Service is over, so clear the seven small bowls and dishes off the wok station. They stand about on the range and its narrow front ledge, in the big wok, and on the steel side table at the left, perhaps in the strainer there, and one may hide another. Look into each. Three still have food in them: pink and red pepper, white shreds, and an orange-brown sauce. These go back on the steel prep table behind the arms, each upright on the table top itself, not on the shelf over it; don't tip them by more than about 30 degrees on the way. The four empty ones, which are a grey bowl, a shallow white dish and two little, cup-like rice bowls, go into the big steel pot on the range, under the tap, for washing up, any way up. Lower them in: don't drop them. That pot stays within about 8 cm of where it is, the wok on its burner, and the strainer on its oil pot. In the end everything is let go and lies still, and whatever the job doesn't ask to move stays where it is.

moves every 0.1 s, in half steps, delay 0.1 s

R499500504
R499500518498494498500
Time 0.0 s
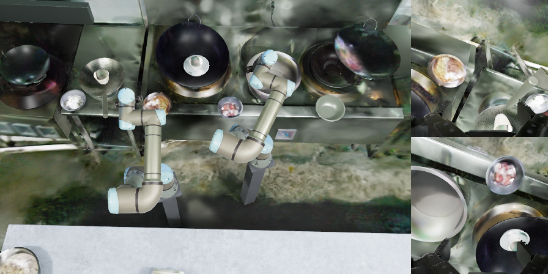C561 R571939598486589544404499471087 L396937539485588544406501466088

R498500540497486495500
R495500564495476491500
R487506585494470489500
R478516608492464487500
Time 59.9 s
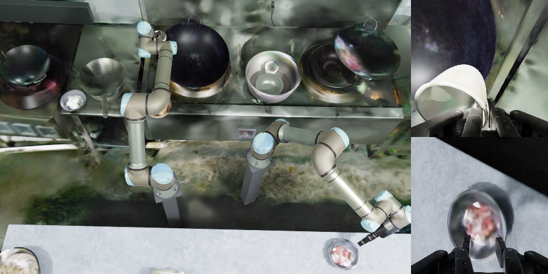C561 R709999366447580472570560539036 L425961681505585553403517481008

L840550542506540501492
L812546536504538501492
L817550504504536501492
L848556473504540501492
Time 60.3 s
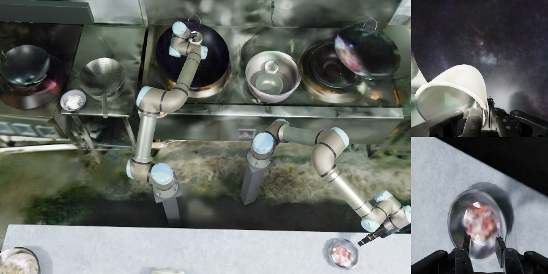C561 R709999366447580472570560539036 L477969688516583553401517503008

L818550470504536499492
L802550441504536499492
L810552414504536499492
L783546418504532501492
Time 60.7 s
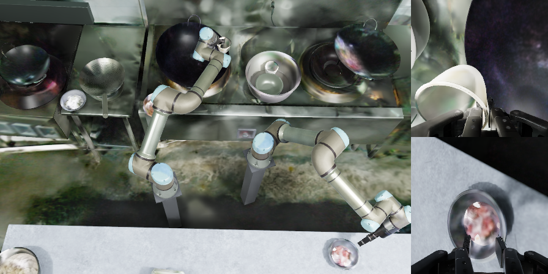C561 R709999366447580472570560539036 L533977681528582551405517525008

L744546407504528501492
L730544396504528501492
L708538403502526498492
L662532413502520498492
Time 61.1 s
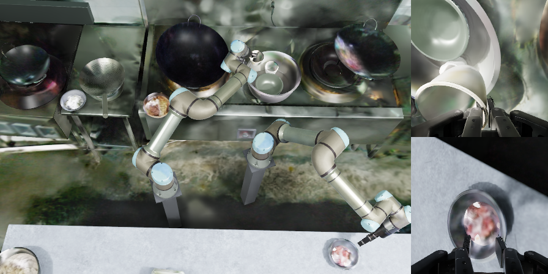C561 R709999366447580472570560539036 L582986663538580546412516544008

L624526425502516498492
L629526420502516500492
L556512464500506500492
L513504492
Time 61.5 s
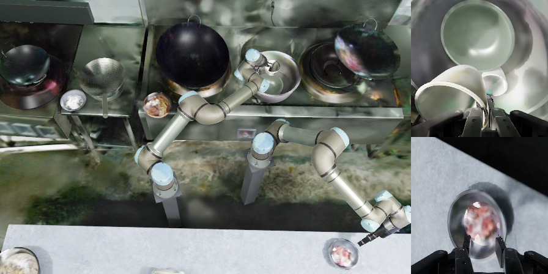C561 R709999366447580472570560539036 L604990650543580543417516553008

hold
hold
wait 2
L503590505495500505492
L503754505486500512492
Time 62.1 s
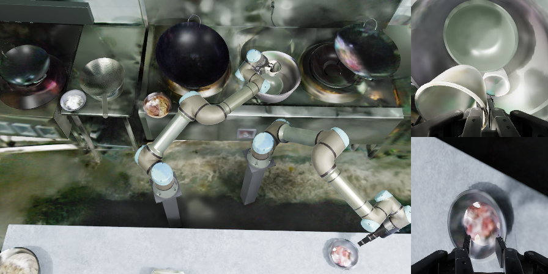C561 R709999366447580472570560539036 L605991650543580543417517553008

L501736504488500510492
L492722497489500508492
L494586497
L494566497
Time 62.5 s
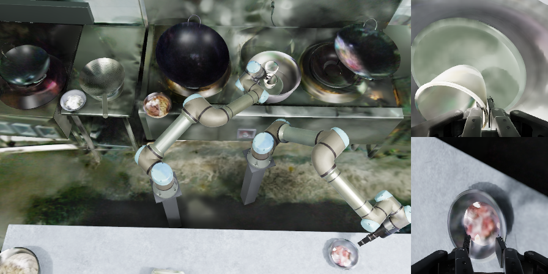C561 R709999366447580472570560539036 L605999650538585537416515552008

hold
L500494500
L500494500
L500494500
L500494500
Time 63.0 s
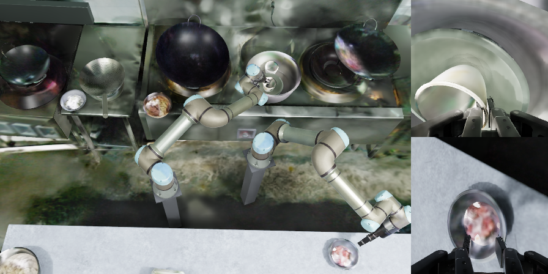C561 R709999366447580472570560539036 L604999650537585536416515552008

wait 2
L500502500
L500504500
L500506500
L500508500
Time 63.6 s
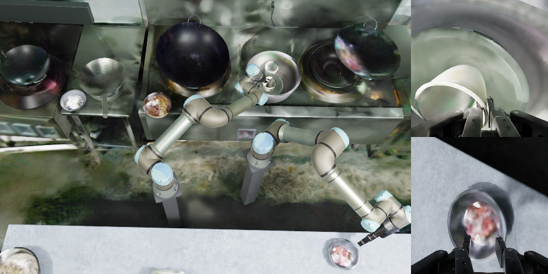C561 R709999366447580472570560539036 L604999650538585536416515552008

L500510500
L500512500
L500514500
L500514500
L500514500
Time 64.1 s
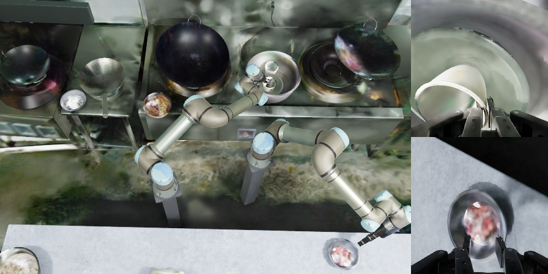C561 R709999366447580472570560539036 L604999650538585536416515552008

L500514500
L500514500
L500514500
L500514500
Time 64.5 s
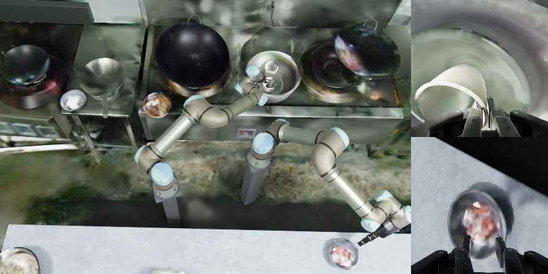C561 R709999366447580472570560539036 L605999650538585537416515552008

L500514500
L500512500
L498514500
L498516500
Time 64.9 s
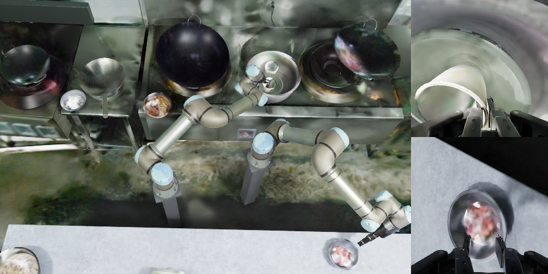C561 R709999366447580472570560539036 L605999650538585537416515552008

L498518498
L500500500
L500500500500500500492
hold
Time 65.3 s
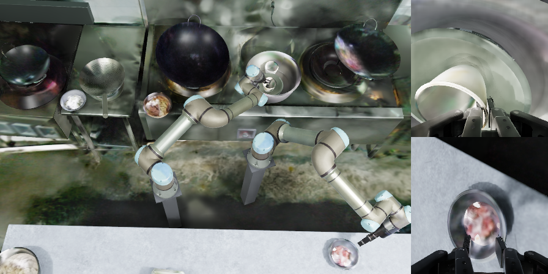C561 R709999366447580472570560539036 L605999650538585537416515552008

L500504500
hold
hold
L500500500500500500521
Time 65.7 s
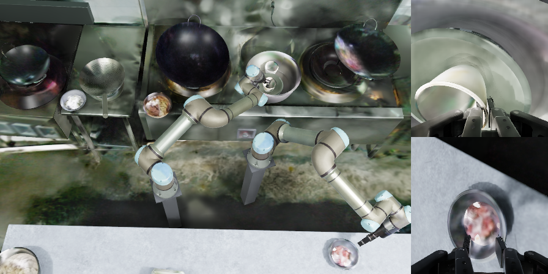C561 R709999366447580472570560539036 L605999650538585537416516552008

L500500500500500500521
L498498498500500500521
L496496497500500500510
L491480491
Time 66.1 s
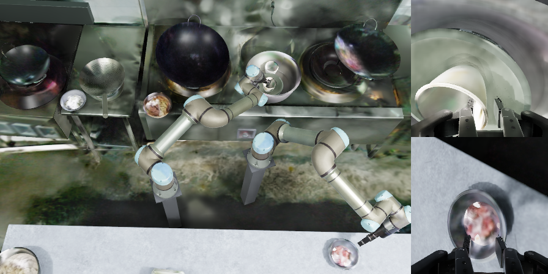C561 R709999366447580472570560539036 L605999650538585537416516552029

L486466486
L477430489500490500500
L476404496500480500500
L453394501500470500500
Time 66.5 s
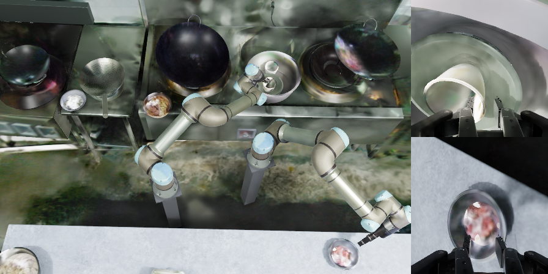C561 R709999366447580472570560539036 L601999648537585538414516549029

L435404501500468500500
L417412502500468500500
L414408506500466500500
L445442504500478500500
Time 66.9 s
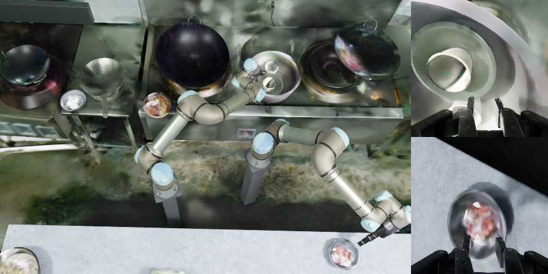C561 R709999366447580472570560539036 L590999649529585544406516531029

L475474502500490500500
hold
L500504500
L500504500
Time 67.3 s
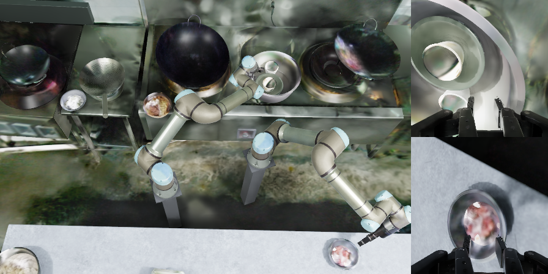C561 R709999366447580472570560539036 L585999649526585546404516525029

L500504500
L500504500
L500504500
L500504500
hold
L480498497499498504500
L425484489494494511500
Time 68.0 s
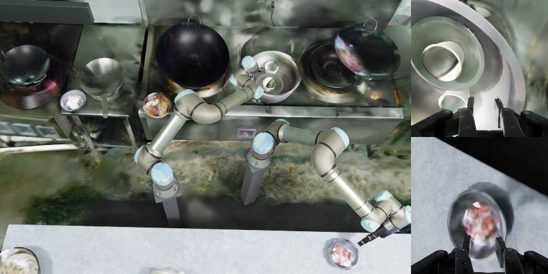C561 R709999366447580472570560539036 L585999649526585546404516525029

L346464473489488521500
L271440450484482528500
L219438418479480535500
L307456437484486524500
